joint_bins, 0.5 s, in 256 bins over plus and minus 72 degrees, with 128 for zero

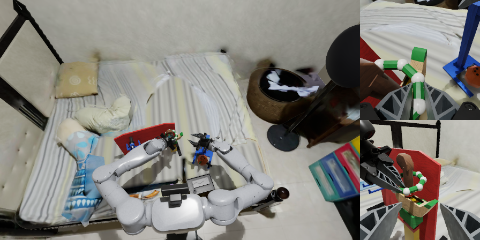R joints -55 -26 31 -92 62 -9 28, 493 -129 366, 56 80 -19, 82 -58 -1, 45. L joints 22 -48 -4 -101 -66 36 8, 510 -10 334, 55 -52 -66, -79 -57 -21, 13. Camera -106 -20 1524, 55 -4 -84, -10 -99 -2

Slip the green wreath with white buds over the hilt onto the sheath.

128 128 128 128 128 128 128 143 130 127 130 131 130 125 128 0
